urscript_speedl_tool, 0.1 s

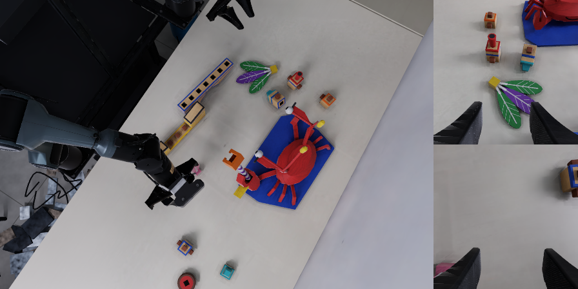R -95 855 46, 24 90 -36, -70 -9 -71, 51. L 75 760 518, 60 63 -49, -63 1 -78, 43. Camera 964, 0 98 21, 100 0 0

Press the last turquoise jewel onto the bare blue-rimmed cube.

speedl(in_tool([0.128, 0.011, 0.061, 0.03, -0.13, -0.11]), a=5) # right
rq_move(124) # right
speedl(in_tool([0.000, 0.000, 0.000, 0.00, 0.00, 0.00]), a=5) # left
rq_move(143) # left
